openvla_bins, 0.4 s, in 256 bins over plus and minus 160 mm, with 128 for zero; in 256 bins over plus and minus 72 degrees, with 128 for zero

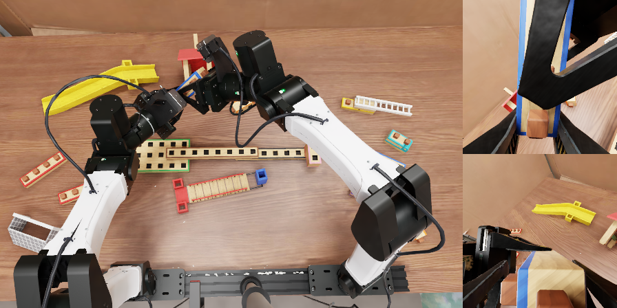R -87 -143 697, -85 -9 51, 47 -55 69, 62. L -115 -130 733, 61 -61 49, 64 76 15, 31. Camera 872, -1 -34 -94

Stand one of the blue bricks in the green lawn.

128 128 128 128 128 127 55 128 128 128 128 128 128 0
